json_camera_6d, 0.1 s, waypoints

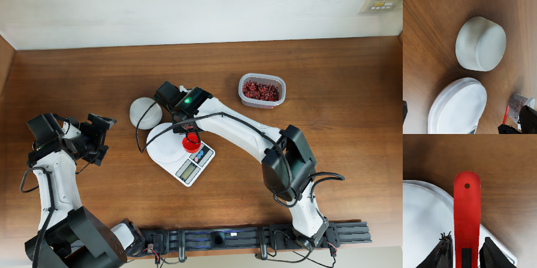R -36 -30 838, -3 9 100, 100 -9 3, 18. L -277 2 785, 31 -27 91, 34 -86 -37, 94. Camera 864, 0 -39 -92
{"right": {"position": [-0.036, -0.030, 0.838], "rotation": [-0.091, -0.992, 0.091, 0.996, -0.088, 0.034], "gripper": 0.018}, "left": {"position": [-0.277, 0.002, 0.785], "rotation": [-0.886, -0.428, 0.181, 0.342, -0.864, -0.370], "gripper": 0.094}}

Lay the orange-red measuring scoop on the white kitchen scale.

{"right": {"position": [-0.076, -0.032, 0.835], "rotation": [-0.083, -0.995, 0.046, 0.996, -0.082, 0.042], "gripper": 0.005}, "left": {"position": [-0.277, 0.001, 0.785], "rotation": [-0.888, -0.423, 0.182, 0.341, -0.869, -0.360], "gripper": 0.095}}
